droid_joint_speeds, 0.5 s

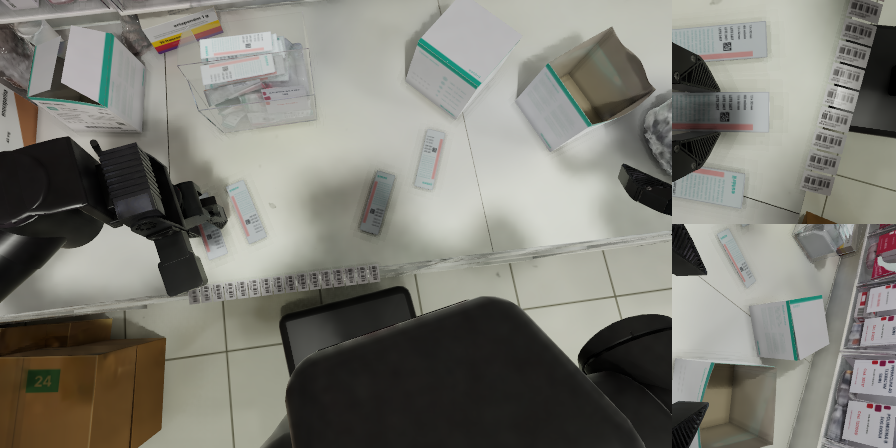R joints 25 -24 -74 -151 -6 72 88, 272 -442 201, 76 31 -57, 38 -92 1, 103. L joints -84 69 -91 -120 -15 -29 -81, 337 231 36, 1 1 -100, -15 99 0, 36. Camera 165 28 695, 18 -4 -98, -22 -97 0

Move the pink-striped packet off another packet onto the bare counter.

[0.00, 0.00, 0.00, 0.00, 0.00, 0.00, 0.00, 0.00, 0.05, -0.02, -0.03, 0.06, -0.10, -0.08, 0.08, 0.69]
